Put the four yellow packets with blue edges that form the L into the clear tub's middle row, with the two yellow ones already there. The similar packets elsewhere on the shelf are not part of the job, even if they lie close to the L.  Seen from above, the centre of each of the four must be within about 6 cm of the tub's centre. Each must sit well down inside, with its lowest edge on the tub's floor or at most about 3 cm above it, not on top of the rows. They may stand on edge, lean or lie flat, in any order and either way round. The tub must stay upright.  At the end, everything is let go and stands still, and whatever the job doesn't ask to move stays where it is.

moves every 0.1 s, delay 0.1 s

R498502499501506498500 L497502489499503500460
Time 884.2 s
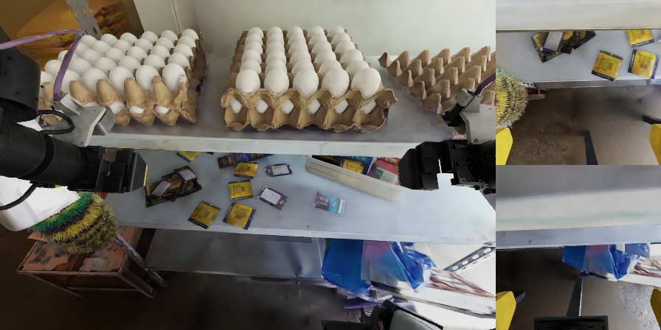C547 R570574308497588546600506494094 L438569312501588547600501498094

R496505497502512496500 L495505479498505501460
R482511493504517497500 L488508462497505500460
R472515489507521498500 L485509449497505500460
R458520491510520501500 L484507454498502499460
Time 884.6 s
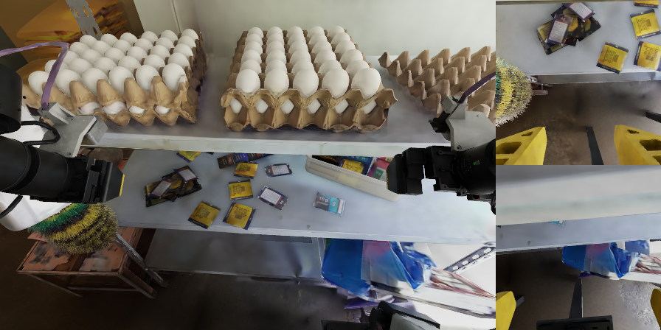C547 R562578306502588548599504490094 L432571304498589546600502499027

R451523494512521502500 L488506465498501499472
R444527501510518504500 L497505482498503498489
R440528506510517505500 L503506492498504497500
R438531513508516504500 L506504497499504497500
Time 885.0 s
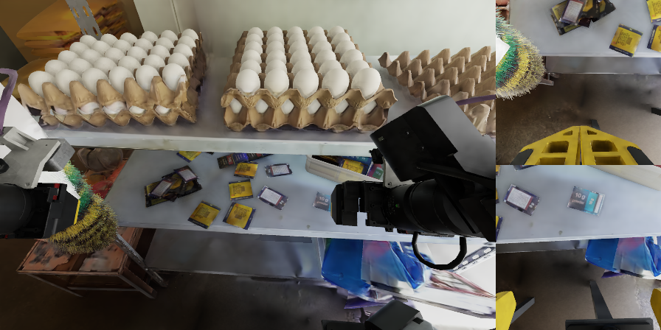C547 R539588301498585552600507494094 L428572296496589545600504501000

R435532516507513504500 L506503498499503497500
R435532519506512504500 L505503498499503497500
R435532521506510504500 L505503498499502497500
R437531523505508503500 L505503498499502498500
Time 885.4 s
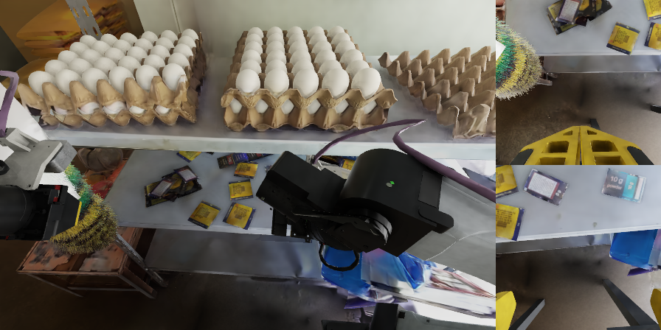C547 R516601305502586550599505488094 L429572296498589545600502500000

R437531524504507502500 L503502498
R437530527504506501500 L502500499
R436525529504506502500
R437523531504506502500
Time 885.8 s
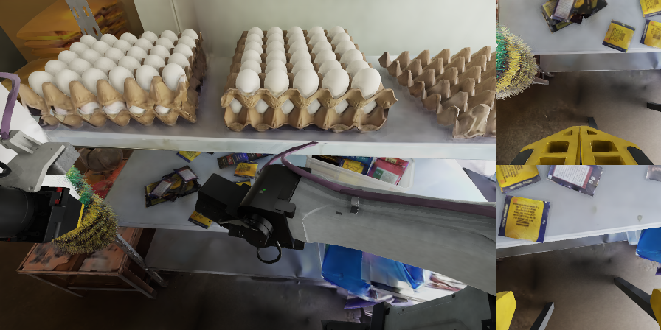C547 R496615311505587548599503484094 L429573295500590544600501498000

R440524531502506501500
R442525530501505499500
R444527529500505498500
R445528528499505497500
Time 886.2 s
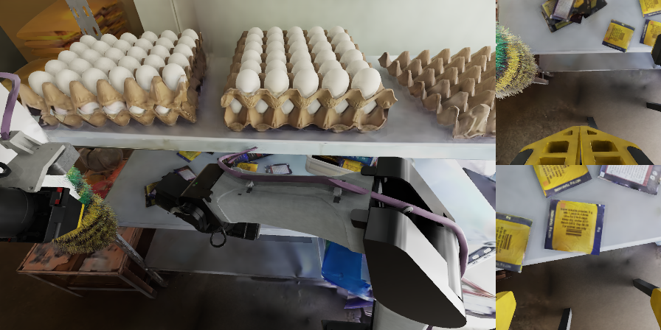C547 R475625322507588548598504479094 L429573295500590544600501498000

R448529526498505496500
R455527524498505496500
R463526521497506497500
R486525520498509497500
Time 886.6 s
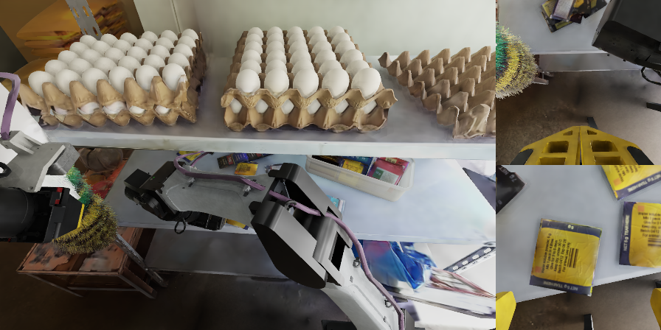C547 R454633332506588548597506476094 L429573295500590544600501498000

R504525519498511497500
R518523515497511495500
R519520515498509495500
R513513509498506496500
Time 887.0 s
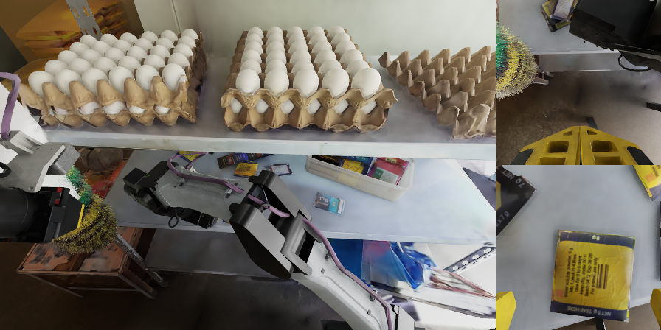C547 R454640339510588546594506467094 L429573295500590544600501498000

R508509502498503496500
R505506499499502496500
R505505497499501496500
R507507496498501495500
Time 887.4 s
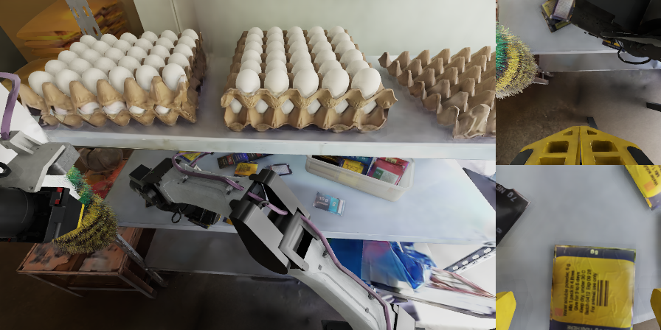C547 R454640340511588546594507465094 L429573295500590544600501498000

R508507497498501495500
R507506498499501496500
R505504498499501497500
R503500499
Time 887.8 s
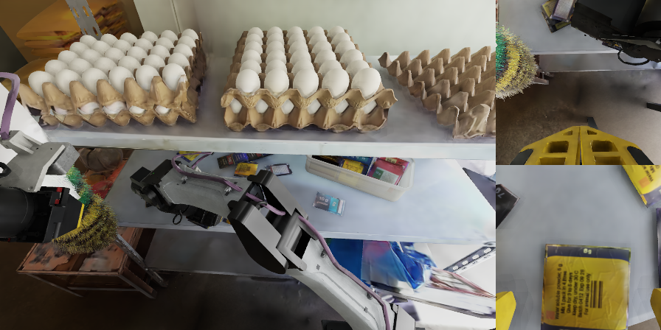C547 R456642339514589544593503465094 L429572295500590545600501498000

hold
hold
hold
hold
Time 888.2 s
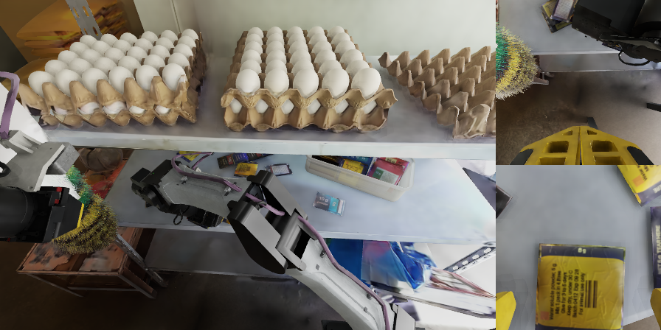C547 R456642339515589544593502464094 L429572295500589545600501498000

hold
R501502506501501500495
R504505510501501500495
R507508513501503500500
R509511516501505500500
R509514515501506500500
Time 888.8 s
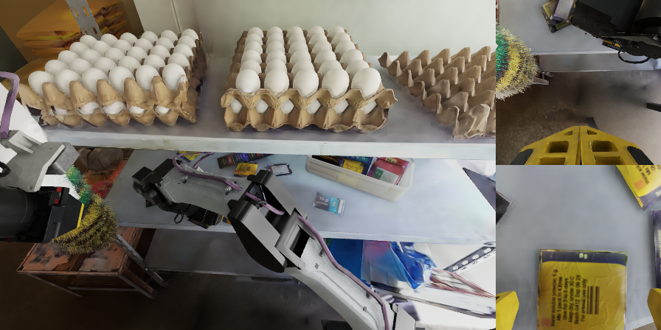C547 R457643341516589543593502462090 L429572295500589545600501498000

R507515513501506500500
R503512510501505501500
R500509509502504502500
R500507507502503501500
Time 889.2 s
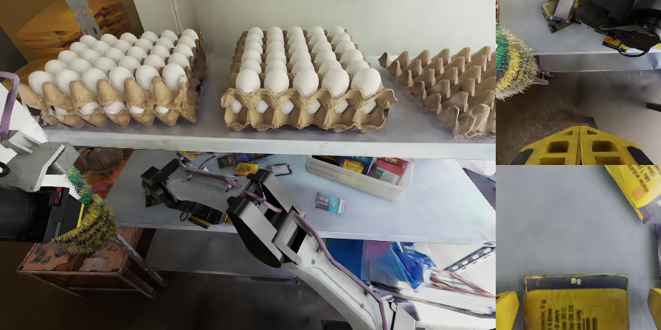C547 R459647344518589542591502458090 L429572295500589545600501498000

R501506505
R501507504500501500495
R502507503500501500495
R502507503500501500492
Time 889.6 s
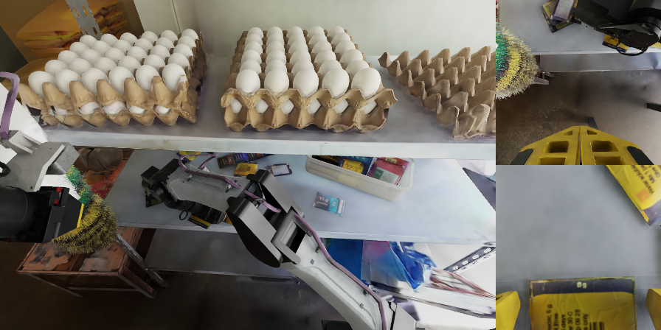C547 R459647345518588543590503457086 L429572295500590545600501498000

R503506502499501499492
R503506501499500499492
R503506501499500499492
R503506500499500499492
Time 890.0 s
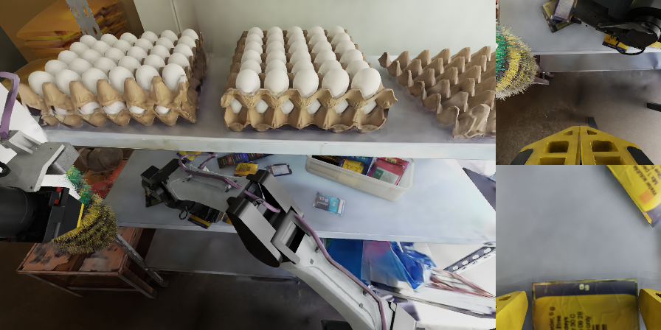C547 R459647345518588544590503456074 L429572295500590545600501498000

R503506500499500499492
R503506500499500499492
R503506500499500499495
R502506499499500500506
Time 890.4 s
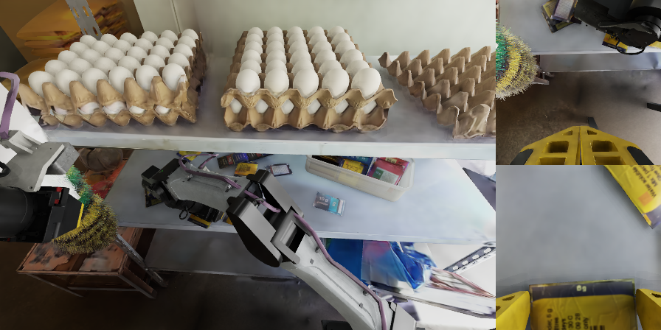C547 R459647346518588544590503456072 L429572295500590545600501498000

R502506499
R502506499
R502506499
R502506499
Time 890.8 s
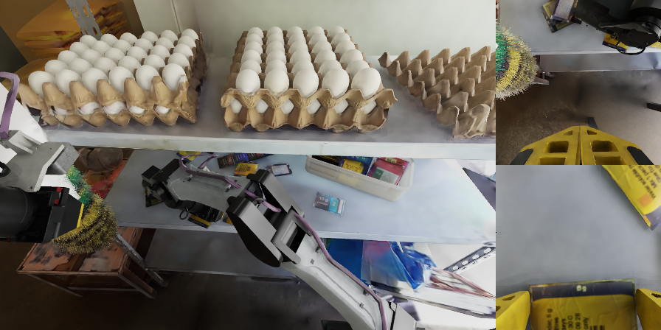C547 R459647346518588545590504456072 L429572295500590545600501498000

R502501498498499499500
R503496497498497498500
R504490495501498496500
R506484494504499495500
R504474491509501492500
R503465488513502490500
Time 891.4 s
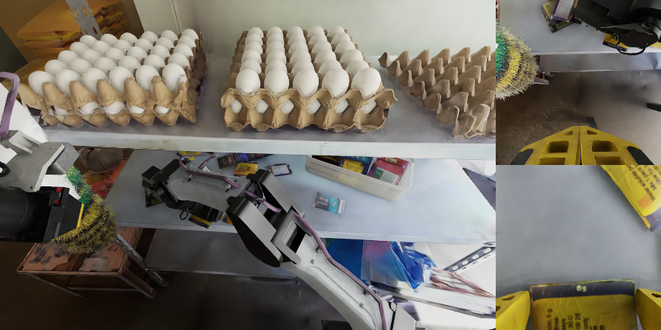C547 R459647346520587546590503456072 L429572295500590545600501498000

R500458491517501492500
R493456495520500495500
R509458505522499497500
R528457513523499497500
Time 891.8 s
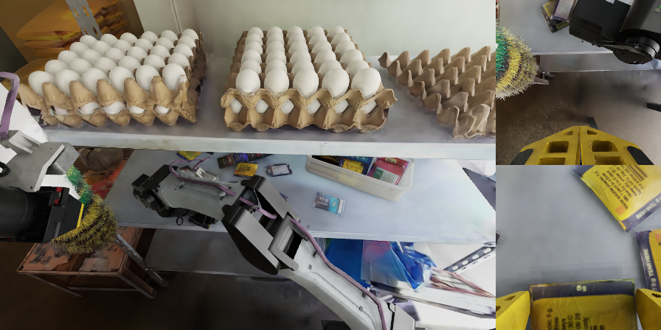C547 R460643343528578557590500456072 L429572295500590545600501498000

R547452516524499497500
R549440522526499499500
R550437526527499500500
R549438525526498500500
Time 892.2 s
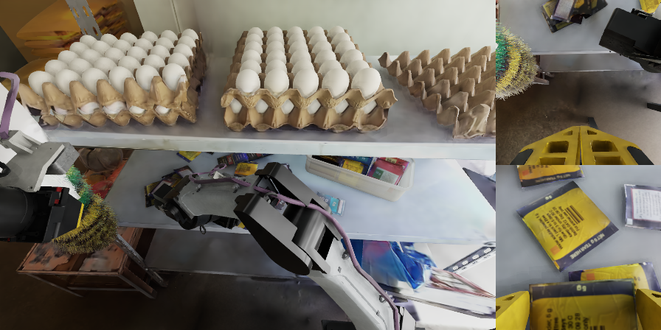C547 R481639344536566566590495456072 L429572295500590545600501498000

R548441522525497499500
R548442521525497498500
R547442523525497498500
R548441523526497498500
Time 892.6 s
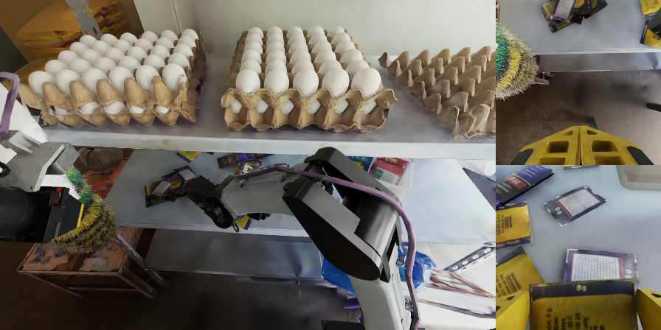C547 R502632348539552576590495456072 L429572295500590545600501498000

R550440524526497498500
R550439524526497498500
R551438525526497498500
R551437524526496498500
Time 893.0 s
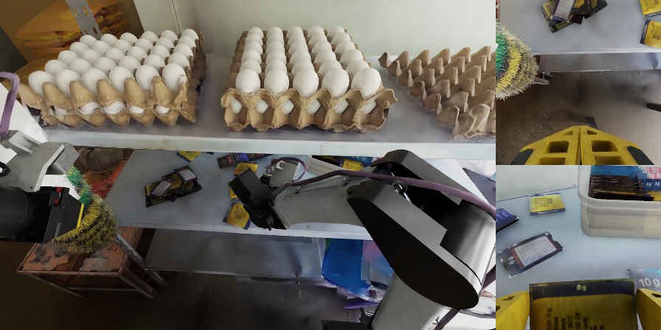C547 R525626351542538582590494457072 L429572295500590545600501498000

R551439523525496497500
R550440524524494498500
R549443525524493498500
R550445524523492497500
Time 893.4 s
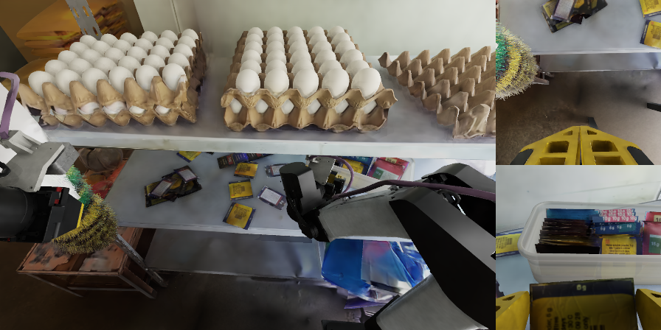C547 R548621355548525584588493453072 L429572295500590545600501498000

R545449521522493497500
R539452520520494498500
R525459516517495499500
R517468512513496499500
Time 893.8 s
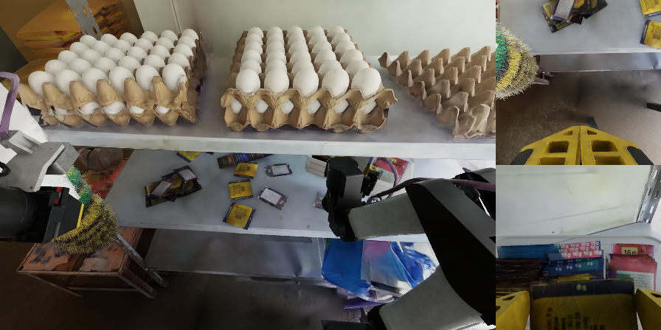C547 R568615359551515584586495449072 L429572295500590545600501498000

R504475510510495499500
R496477508509495500500
R492477507509495500500
R492476507509495500500
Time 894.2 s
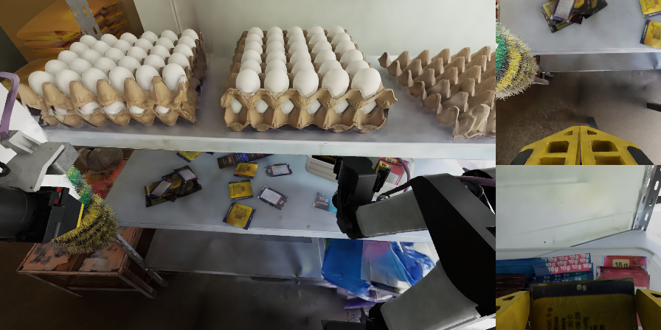C547 R571615360551514585586495449072 L429572295500590545600501498000

R492477506509495500500
R492477506509496501500
R494479505508497501500
R495482504506498501500
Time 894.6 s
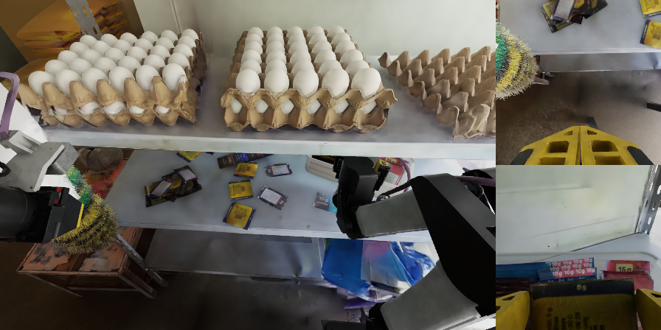C547 R570613360550511586587496451072 L429572295500589545600501498000

R497484503505499500500
R498487502504499500500
R499491502503499500500
R499496502
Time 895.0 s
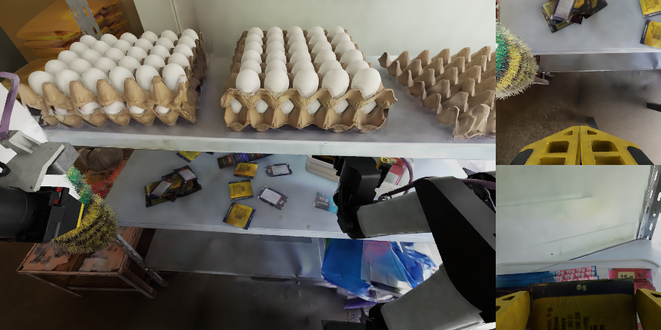C547 R570610360549508587587498451072 L429572295500589545600501498000

R499498502
hold
hold
hold
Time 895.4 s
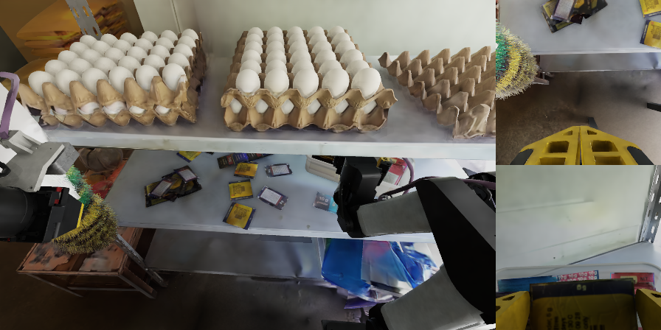C547 R570609361548507587588499452072 L429572295500589545600501498000

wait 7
R501505505498499501500
R502508511496498501500
R506509520495498502500
R510512526493498503500
R515514526494499503500
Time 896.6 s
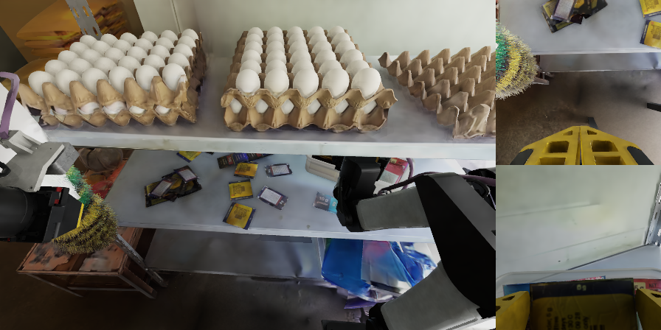C547 R570607366546508588589499454072 L429572295500589545600501498000

R515514525496499503500
R511524518495500503500
R508532512494500503500
R506536506491500505500
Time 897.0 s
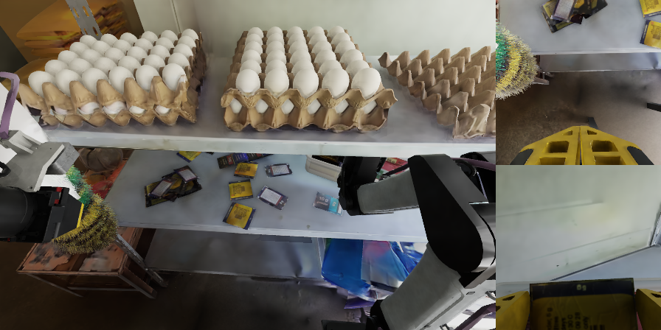C547 R573612373546512588589498454072 L429572295500589545600501498000

R506534502490501506500
R506527502491501507500
R505526502491501507500
R505528500490501506500
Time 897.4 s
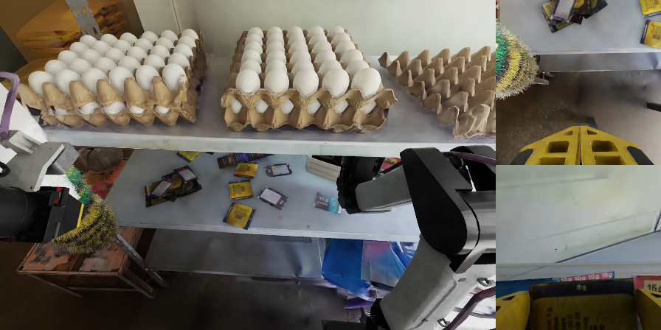C547 R574617374545519587589499455072 L429572295500589545600501498000

R505528498490501506500
R504527497490502506500
R504525498491502506500
R504522499492502505500
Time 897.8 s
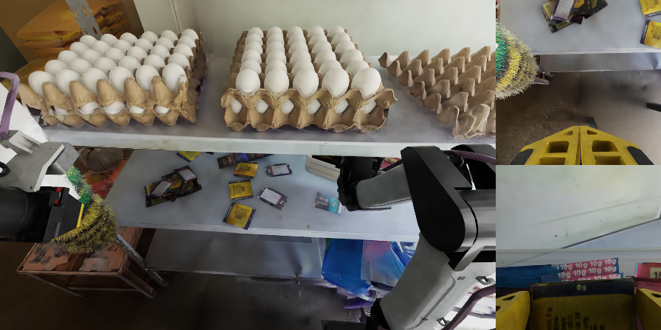C547 R574621375543527586589499455072 L429572295500589545600501498000

R504520499493502504500
R505517498495502503500
R505514497496502503500
R505512497497502503523
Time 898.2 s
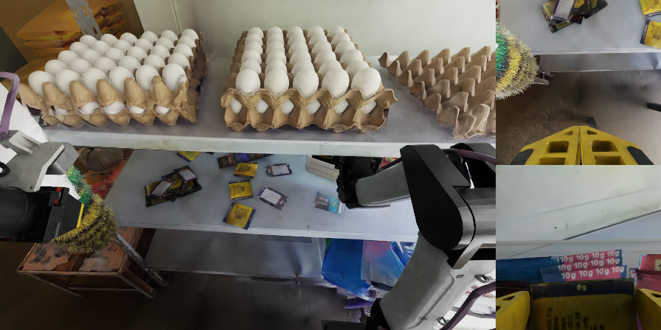C547 R574624375543530585589499455072 L429572295500589545600501498000

R505511497497502502523
R505510498497502502514
R504509498497501502500
R502507499
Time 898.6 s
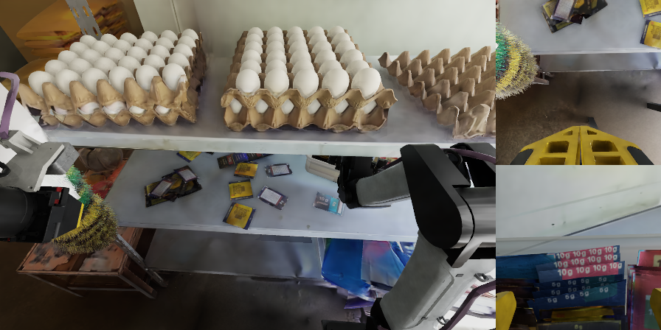C547 R575625374544533584589500454094 L429572295500589545600501498000

R501503499
hold
hold
hold
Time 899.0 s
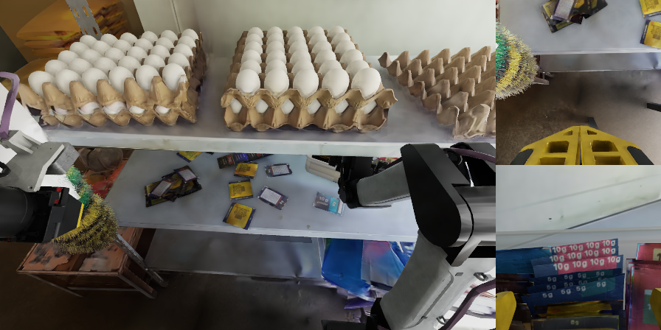C547 R575627374543534583589500454094 L429572295500589545600501498000

hold
R497497492499501499500
R494496484498502499500
R484493476497502500500
R475489469497503500500
R456490466497500501500
R446496464496499502500
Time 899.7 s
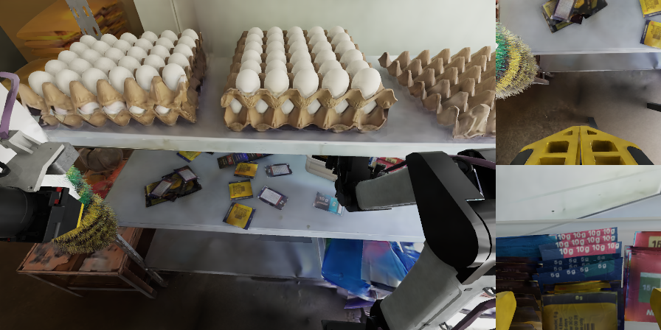C547 R567624368542536583589500455094 L429572295500589545600501498000

R439508460492497502500
R439515459490497502500
R441520458487496502500
R445522458485496502500
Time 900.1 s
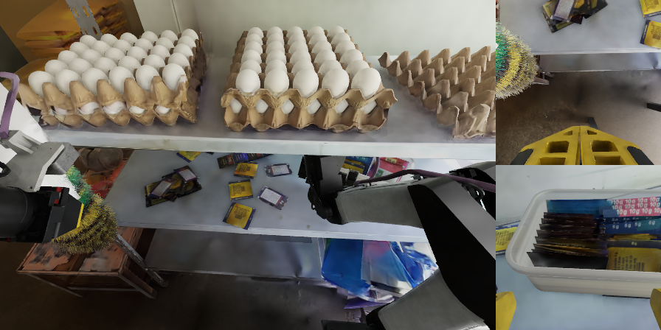C547 R543626359531545584594501465094 L429572295500589545600501498000

R447518461484497503500
R447511465484497504500
R448509467483497504500
R450514465480497502500
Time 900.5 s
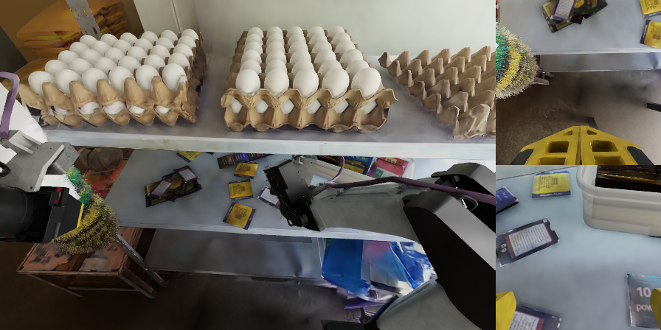C547 R522629350519558579597503474094 L429572295500589545600501498000

R451519463477496501500
R450519462476495501500
R449517462476495501500
R448516463476495501500
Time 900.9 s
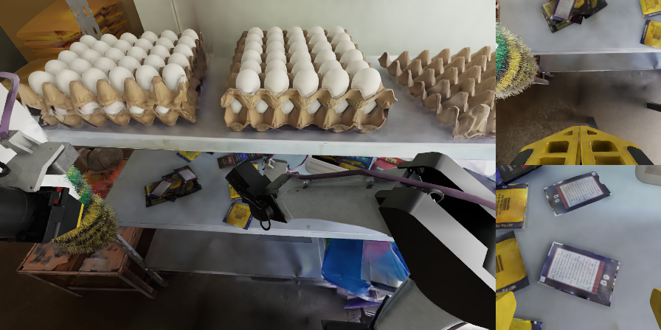C547 R502631342511573567598504481094 L429572295500589545600501498000

R449516466479495501500
R451515468481495501500
R469520479486501500500
R485524491491507499500
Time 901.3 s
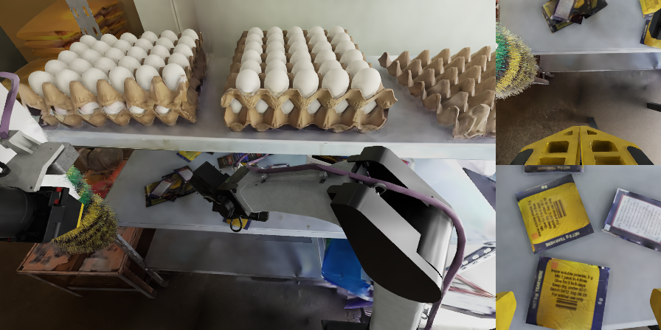C547 R483634336502584555599507486094 L429572295500589545600501498000

R501525498494508497500
R507522499496507495500
R507512498497504496500
R507504499499503497500
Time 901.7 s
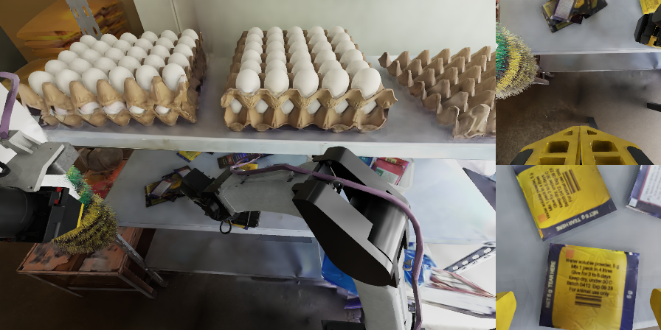C547 R481642337506586550598505479094 L429572295500589545600501498000

R507501499499502497500
R507501498499501497500
R506501497499500497500
R506501497499500496500
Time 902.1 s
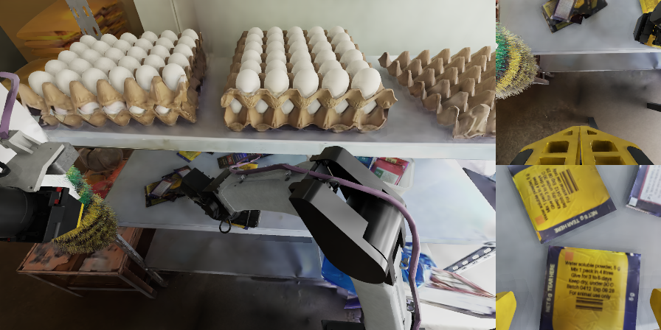C547 R481641337507586550597506478094 L429572295500589545600501498000

R506501497499500496500
R505501498
R503500499
hold
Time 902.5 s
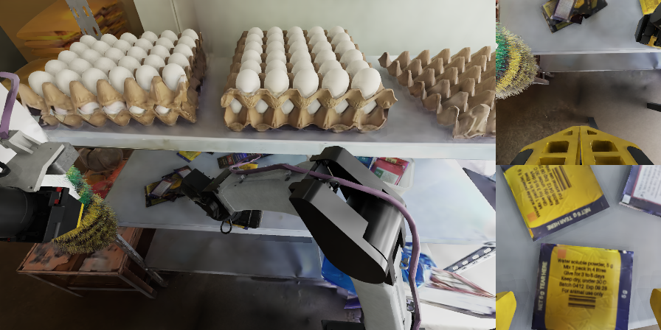C547 R482642336509587549597503478094 L429572295500589545600501498000

hold
hold
hold
hold
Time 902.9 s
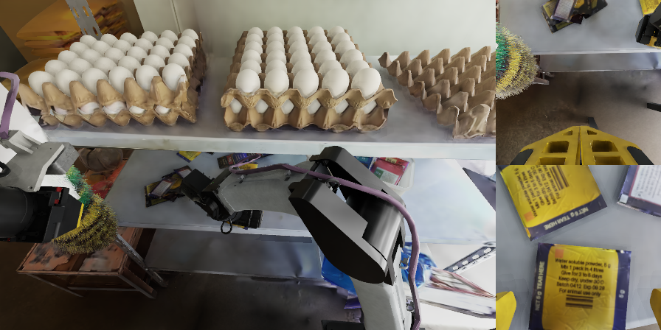C547 R483642336509587549597502477094 L429572295500589545600501498000

hold
hold
hold
hold
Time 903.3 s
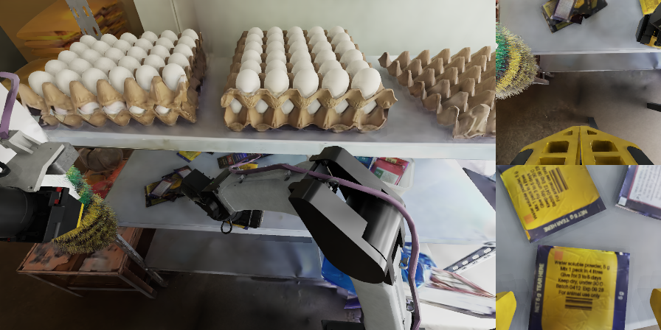C547 R483642337510586550597502477094 L429572295500589545600501498000

R501502504500503501500
R503505508500505501500
R504508511500507501500
R507510513500508501500
R507511512500508501500
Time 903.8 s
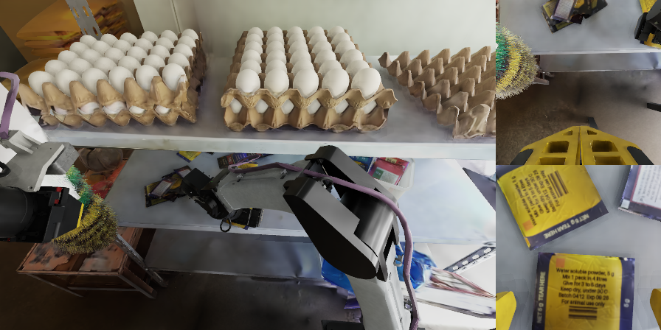C547 R483644339512586549596503472094 L429572295500589545600501498000

R506511511500508501500
R504510508500506501500
R503509506500506501500
R502506504500504501500
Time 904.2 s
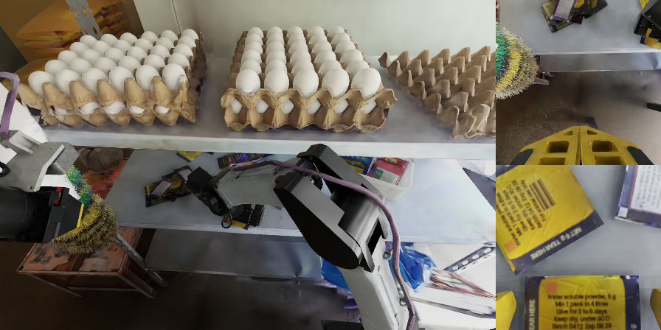C547 R484647342515587548594503466094 L429572295500589545600501498000

R502505503
R503505501499501500495
R503505500499501500495
R503505500499501500492
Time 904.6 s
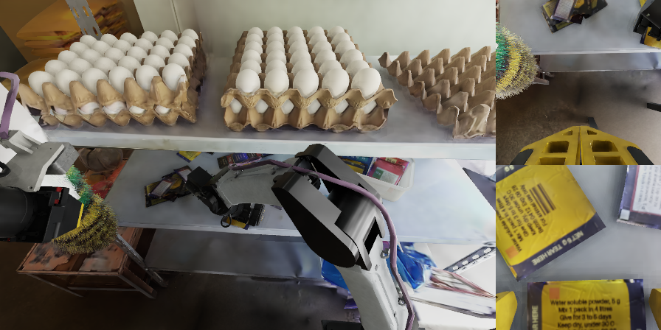C547 R484647343515586548594503465090 L429572295500589545600501498000

R503505500498500500492
R503505500498500500492
R502505499498500500492
R501505498498500500492
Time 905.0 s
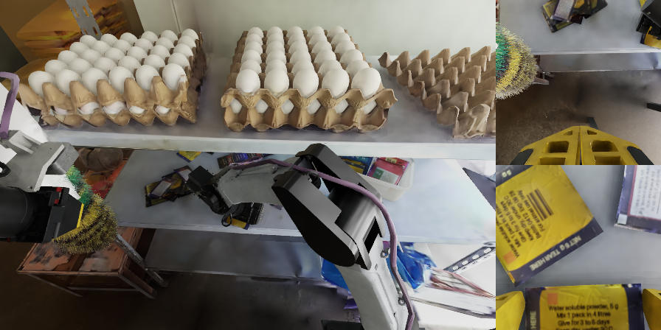C547 R485647344516586548593503464080 L429572295500589545600501498000

R500505497498499500492
R500505497498499500495
R500505497498499500495
R500505497498500500506
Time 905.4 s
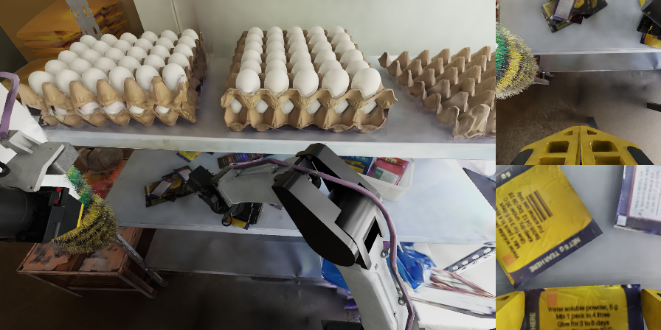C547 R485647344516586549593503464079 L429572295500589545600501498000

R500505497
R500505497
R500504497
R500504497
R500500497499497499500
R500496496499495499500
R502490496501496497500 L499500502501499500500
R504484496504497496500 L498499503
R505475497509499494500 L500502510504497501500
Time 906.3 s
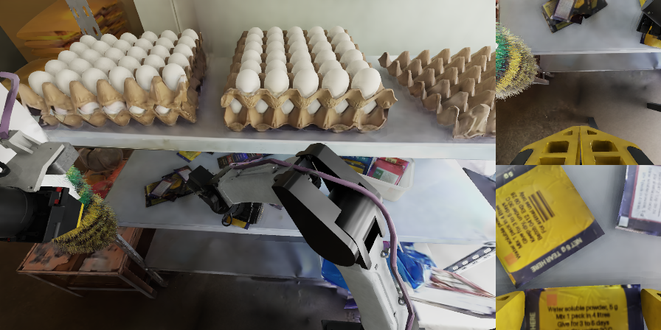C547 R485647344515586549594503465079 L429572295499589545600501498000

R507465499514502492500 L502505517507496501500
R508456502519502492500 L511516526510495501500
R508449505522502492500 L518523533513495500500
R523444511524501494500 L527532540515496499500
